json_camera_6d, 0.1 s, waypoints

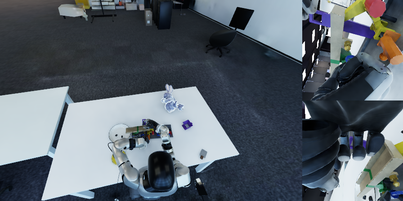R -57 190 945, -95 28 -14, 30 66 -69, 16, tips 7 -82 133, 7 -110 131, 13 -77 86, 27 -80 86, 39 -82 70. L -86 281 1021, -43 -58 69, 30 63 71, 14, tips 10 80 131, 5 106 131, 10 78 86, 25 81 82, 38 84 71. Camera 1011, 2 -66 -75
{"right": {"position": [-0.057, 0.190, 0.945], "rotation": [0.101, 0.696, 0.711, 0.302, 0.660, -0.688], "gripper": 0.016, "thumb": [0.007, -0.082, 0.133], "index": [0.007, -0.110, 0.131], "middle": [0.013, -0.077, 0.086], "ring": [0.027, -0.080, 0.086], "little": [0.039, -0.082, 0.070]}, "left": {"position": [-0.086, 0.281, 1.021], "rotation": [0.853, -0.513, 0.099, 0.298, 0.634, 0.713], "gripper": 0.014, "thumb": [0.010, 0.080, 0.131], "index": [0.005, 0.106, 0.131], "middle": [0.010, 0.078, 0.086], "ring": [0.025, 0.081, 0.082], "little": [0.038, 0.084, 0.071]}}

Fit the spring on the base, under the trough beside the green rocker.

{"right": {"position": [-0.057, 0.190, 0.945], "rotation": [0.112, 0.693, 0.712, 0.306, 0.658, -0.688], "gripper": 0.019, "thumb": [0.008, -0.083, 0.133], "index": [0.007, -0.110, 0.131], "middle": [0.013, -0.077, 0.086], "ring": [0.028, -0.080, 0.086], "little": [0.039, -0.082, 0.070]}, "left": {"position": [-0.084, 0.280, 1.020], "rotation": [0.853, -0.513, 0.093, 0.301, 0.630, 0.715], "gripper": 0.000, "thumb": [0.009, 0.079, 0.131], "index": [0.005, 0.106, 0.131], "middle": [0.010, 0.078, 0.085], "ring": [0.025, 0.081, 0.082], "little": [0.038, 0.084, 0.071]}}
